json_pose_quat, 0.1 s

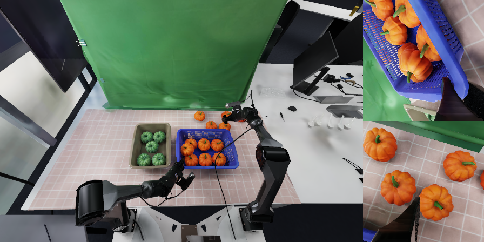R 534 -289 131, 55 9 -83, 27 -96 7, 97. L 225 43 92, 66 -28 -70, -52 50 -69, 18. Camera -68 57 852, 62 -3 -78, -1 -100 3
{"right": {"position": [0.534, -0.289, 0.131], "rotation": [0.005, -0.947, -0.139, -0.288], "gripper": 0.097}, "left": {"position": [0.225, 0.043, 0.092], "rotation": [0.255, -0.404, 0.828, -0.295], "gripper": 0.018}}

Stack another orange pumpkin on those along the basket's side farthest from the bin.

{"right": {"position": [0.550, -0.320, 0.119], "rotation": [0.006, -0.953, -0.109, -0.281], "gripper": 0.098}, "left": {"rotation": [0.254, -0.404, 0.828, -0.294], "gripper": 0.013}}
